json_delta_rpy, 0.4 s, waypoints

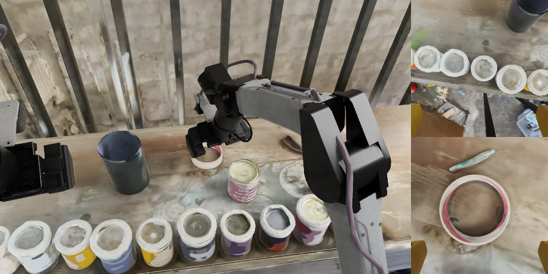R 489 -89 76, 38 7 -92, 20 -98 0, 93. L 271 259 304, 47 1 -88, 1 -100 0, 94. Camera -73 84 679, 69 -18 -70, -26 -97 0

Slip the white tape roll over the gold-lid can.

{"right": {"position": {"x": 2.9, "y": 7.9, "z": -11.9}, "rotation": {"roll": 0.0, "pitch": 2.1, "yaw": 1.0}, "grip": 1.00}, "left": {"position": {"x": -0.1, "y": -0.1, "z": 0.1}, "rotation": {"roll": -0.1, "pitch": 0.0, "yaw": 0.1}}}
